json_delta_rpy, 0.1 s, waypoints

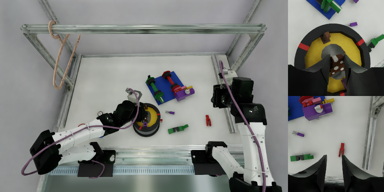R 220 -303 271, 74 7 -66, 9 -100 0, 30. L 213 42 150, 64 -57 -51, -47 -82 33, 25. Camera -167 16 969, 51 3 -86, -1 -100 -4

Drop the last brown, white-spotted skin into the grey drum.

{"right": {"position": {"x": -0.4, "y": 0.0, "z": -0.2}, "rotation": {"roll": -0.1, "pitch": 0.5, "yaw": 0.4}}, "left": {"position": {"x": 2.0, "y": -3.9, "z": -8.6}, "rotation": {"roll": -1.3, "pitch": 0.7, "yaw": 0.5}, "grip": 0.14}}
